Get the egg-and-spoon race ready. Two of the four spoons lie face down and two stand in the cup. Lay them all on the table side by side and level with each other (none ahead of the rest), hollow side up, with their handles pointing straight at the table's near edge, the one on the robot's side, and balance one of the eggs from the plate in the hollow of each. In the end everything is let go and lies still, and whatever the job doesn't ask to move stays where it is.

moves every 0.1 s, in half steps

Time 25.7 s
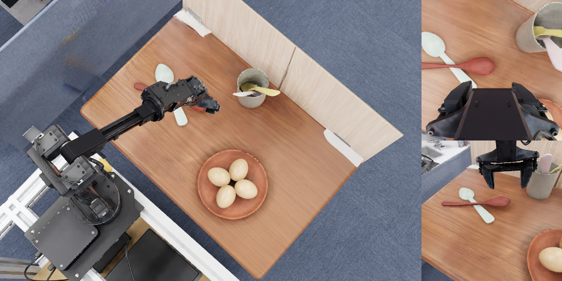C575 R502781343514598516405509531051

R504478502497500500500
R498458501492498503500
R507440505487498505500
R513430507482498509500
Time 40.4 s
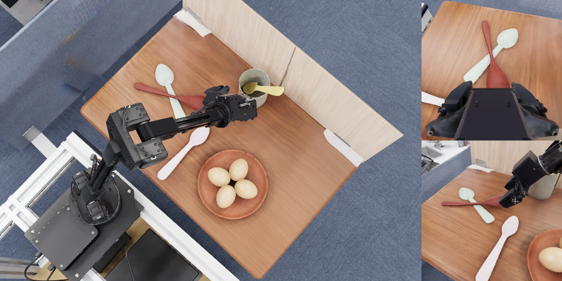C575 R502792346445578529452499412050

R507510512502480499500
R504508512501482502500
R506508511503484500500
R506510511502482499500
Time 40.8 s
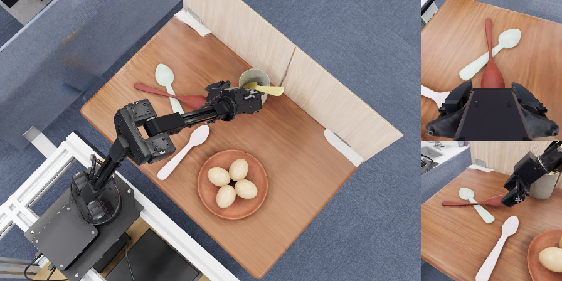C575 R504794349441577523464501407050

R505506509500488500500
R502504506500494500500
hold
hold
hold
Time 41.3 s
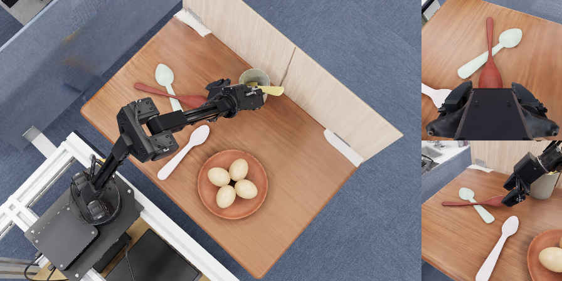C575 R504795350440577522467501406050

R494508502
R487514505
R488510504
R490512503
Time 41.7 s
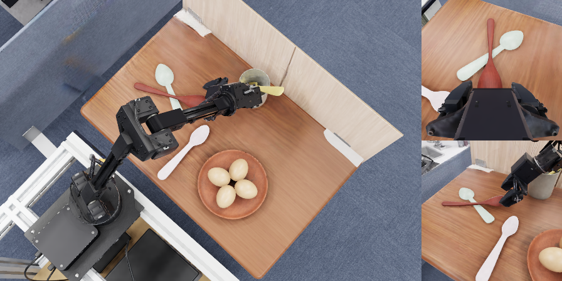C575 R503795350440577520469501405050

R492518503
R491518502
R491514502
R491514502
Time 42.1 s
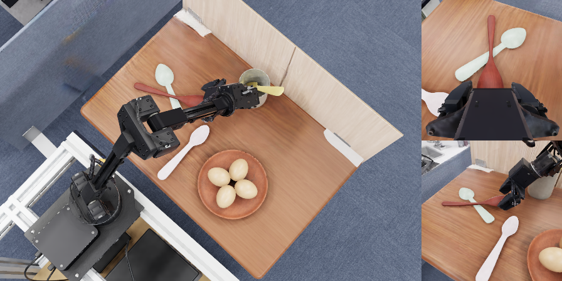C575 R502798350440577520469500405050

R491516502
R491516502
R494510502501502502460
R497504502501502502460
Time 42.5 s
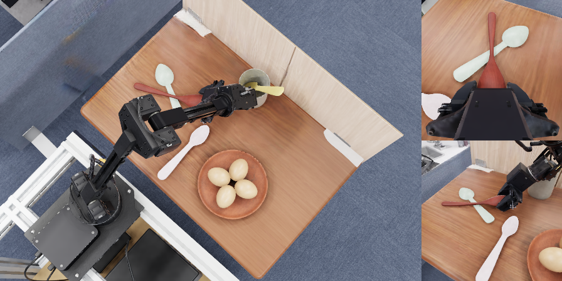C575 R501800350440577520469500405038

R497502502501502502463
R497502502501502502463
R498502501500502500463
hold
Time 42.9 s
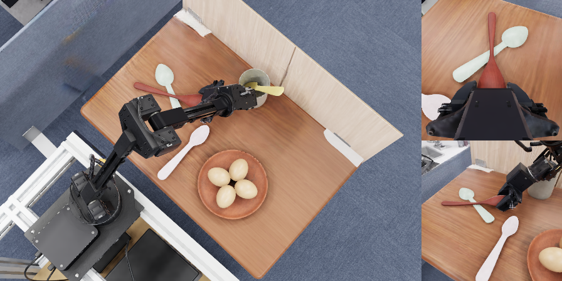C575 R501800351440577520469500405038

hold
hold
hold
hold
R500484500
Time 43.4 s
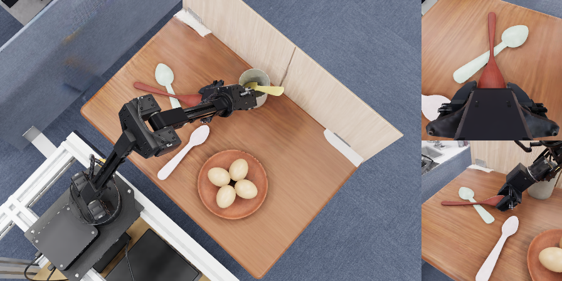C575 R500800351439577520469500405038

R500466500
R496454498494504499490
R493446498489506496490
R484442500482510494490
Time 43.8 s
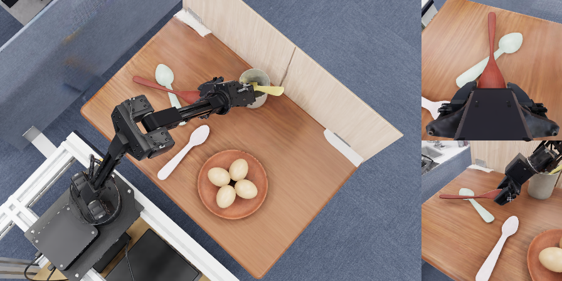C575 R499794351441578520462495407038

R477444500478514492490
R473446498474516490490
R472452497471518489490
R470456501471518489490
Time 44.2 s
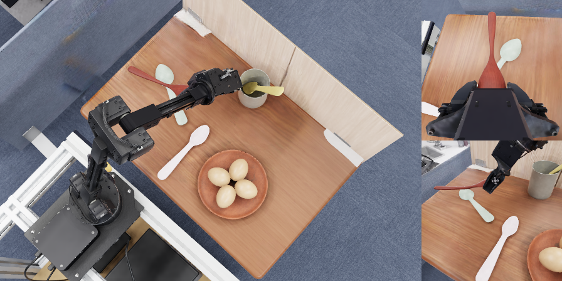C575 R494786351447584512448479417038

R470458501471518489490
R470460498471518489490
R470460498471518489490
R472460499473518488490
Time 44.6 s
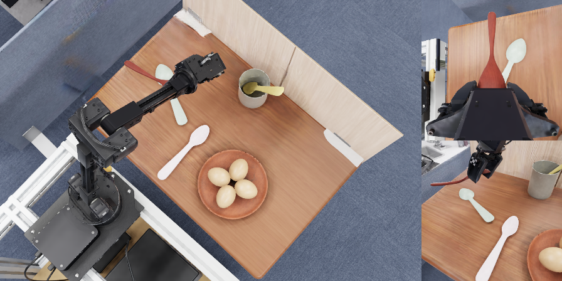C575 R488779352453588501434466433038

R472460504473518488490
R474462503473520488490
R473466501473518488490
R473466501473518488490
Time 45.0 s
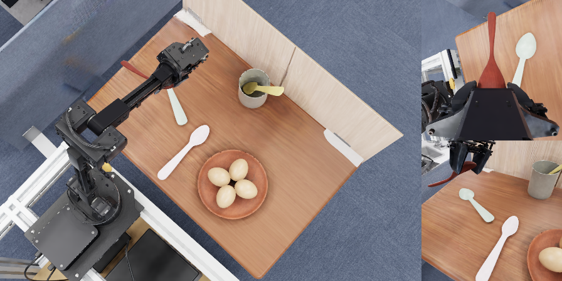C575 R482775351456589489423456454038

R471466502473518488490
R473466501473518488490
R473468501473520488490
R474472503471520489490
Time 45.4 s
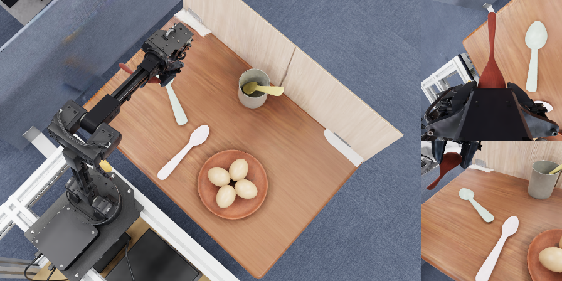C575 R476770352458588476415453478038

R474474503471518489490
R476476501471520489490
R476476501471520489490
R473476501471518489490
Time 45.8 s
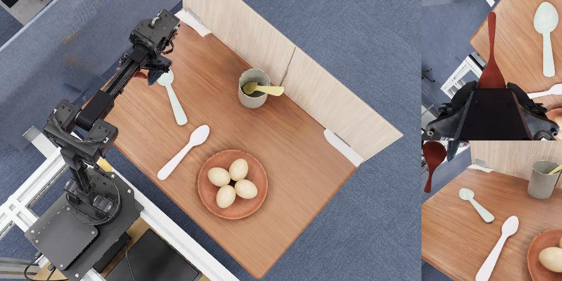C575 R470765352458584465410456502038

R471476502473518491490
R471480502471520492490
R472482504470522491490
R472482504470520491490
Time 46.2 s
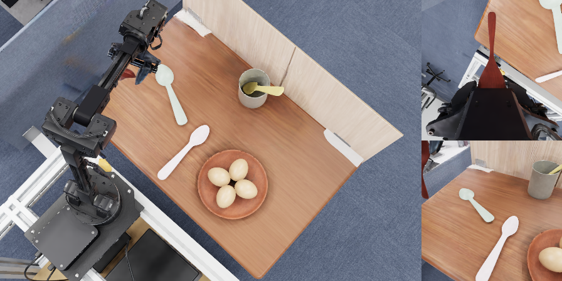C575 R464762352457578455410465526038

R470484503469520493490
R470486503472520494490
R471488502471520492490
R471488502469520493490
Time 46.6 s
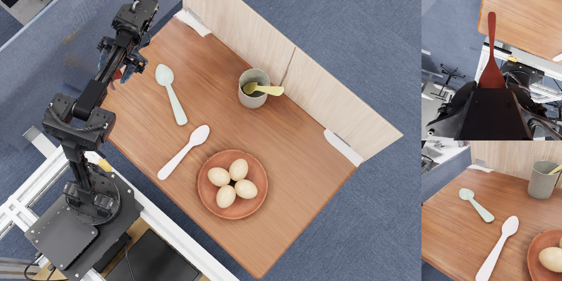C575 R458760353452569446415477547038

R471490502471520492490
R471496502469520493490
R469500499468520495490
R476508498469516496490
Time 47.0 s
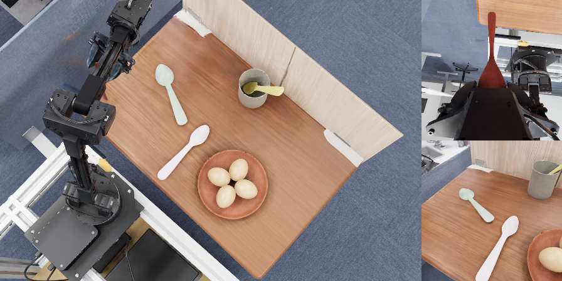C575 R452760353446560442423492563038

R480512500472514499490
R494520505477510506490
R505526509481506508490
R518528516487504505490
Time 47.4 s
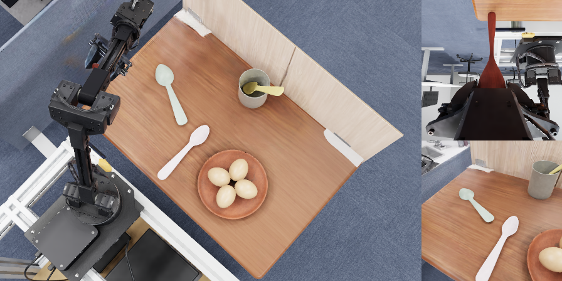C575 R450764354440549436427500568038

R526526520494500505490
R531524527498500501490
R537526532500502497490
R542538541508502491490
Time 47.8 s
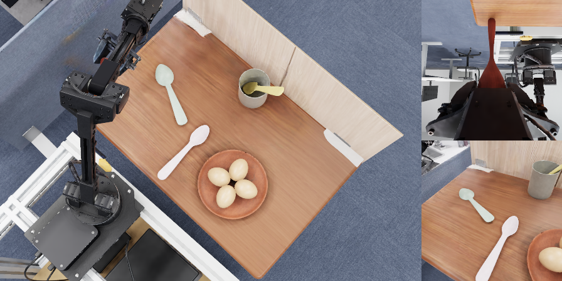C575 R453767358440544434426500567039

R546546543513502487490
R546556543515502486490
R543566542513502485490
R527548525507502489490
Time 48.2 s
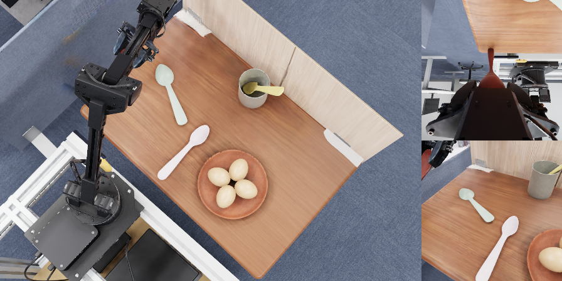C575 R462776367442555440428499569039

R522552518504502492490
R523562520507500492490
R520550515503500495490
R515550509
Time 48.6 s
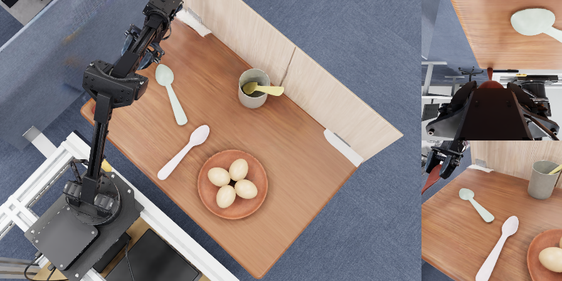C575 R464785370444558441427499569039

R513550507
R512550506
R511544504
R510536503
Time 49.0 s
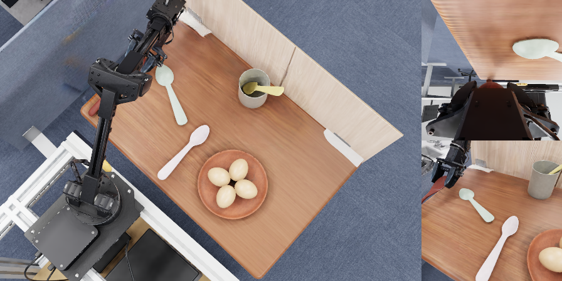C575 R465793370444558441427499569039

R510530503
R510524503
R508520501
R508514501
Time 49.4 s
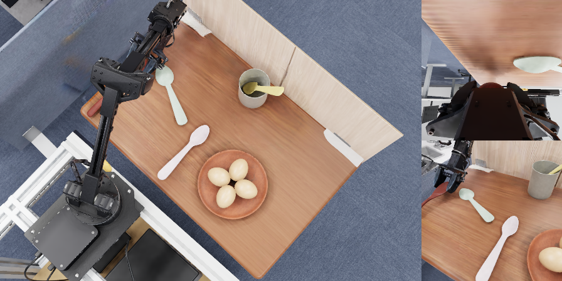C575 R465797371444558441427499569038

R508514501
R508516501
R508520501
R508516501
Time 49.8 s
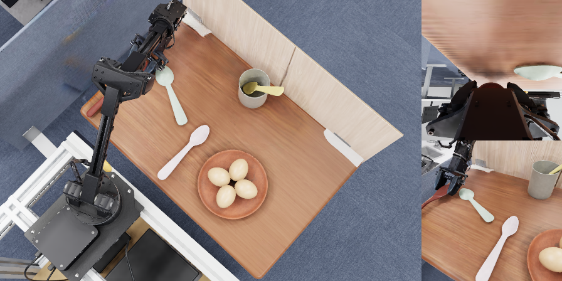C575 R465800371444558441427499569038

R510508503
R508504501
R508504501
R508502501
R508502501
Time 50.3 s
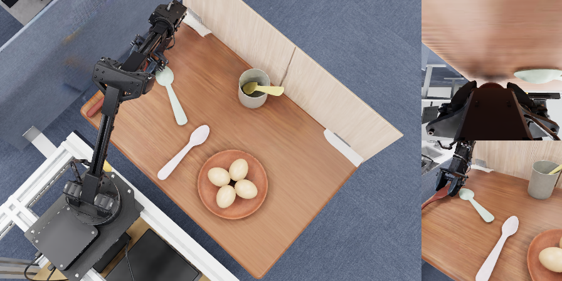C575 R465800371444558441427500568038

R507502502
R504502502
hold
hold
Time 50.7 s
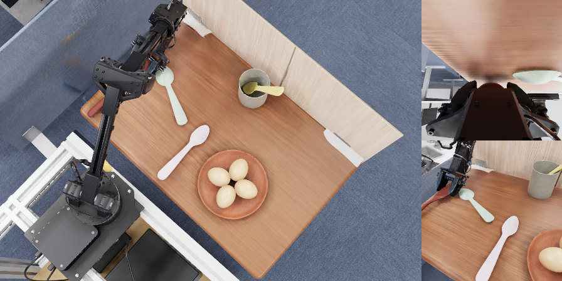C575 R465800371445559441427500568038

hold
R495500497500496500490
R491498495497492500490
R491496495497490500490
R492494493498490501490
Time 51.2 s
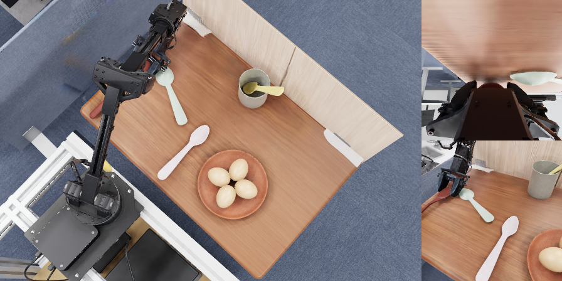C575 R466801370447560439425501566038

R491492492500490503490
R491492495498494501490
R492492496
R493494498
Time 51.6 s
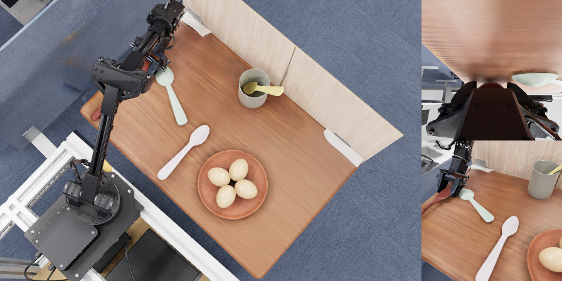C575 R466801370449560438423500564038

R493494498
R493494498
R493492498
R495494497
R496498498
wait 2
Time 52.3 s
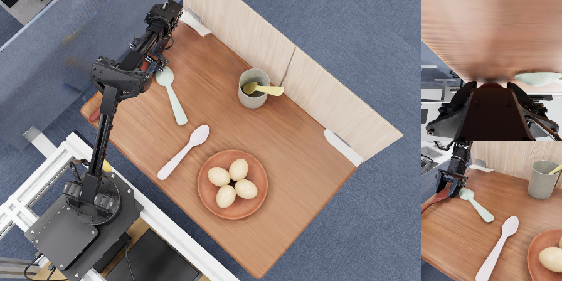C575 R465801370449559437422501563038

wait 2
R500498500500500500514
R500500500500500500513
R500500500501500502512
hold
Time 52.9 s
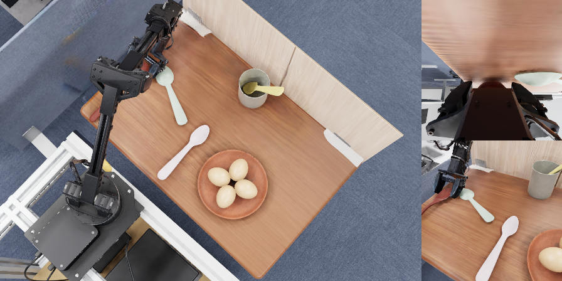C575 R465801370449559437422501563050

hold
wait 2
R500486500499502498500
R503474500499506498500
R506470501501512494500
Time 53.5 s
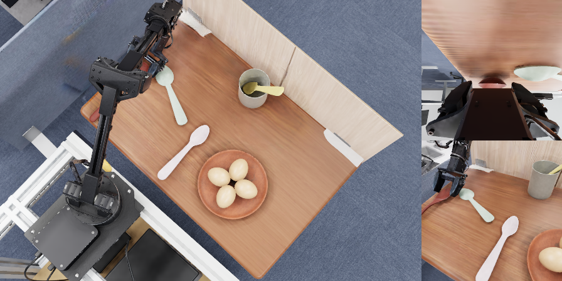C575 R465799370450560438423502564050

R511468501501518489500
R510476503500526487500
R510484503500530484500
R513490500498534481500
